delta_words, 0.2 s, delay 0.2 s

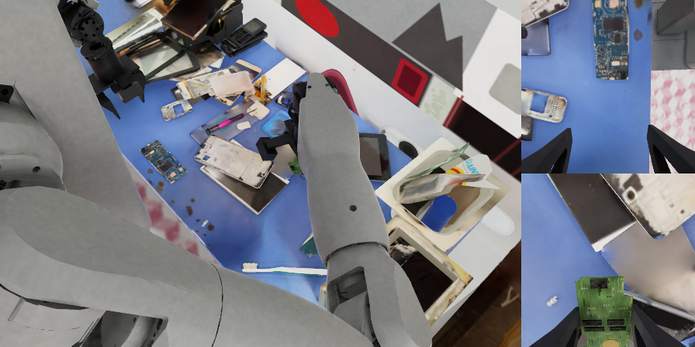R 99 879 563, 0 100 -1, -34 1 94, 41. L -281 825 666, 21 96 -16, -77 6 -64, 61. Camera 939, 0 86 52, 100 0 0

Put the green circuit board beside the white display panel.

R right 14 up 5 away 106 cw 22 close 41 L right 0 open 1
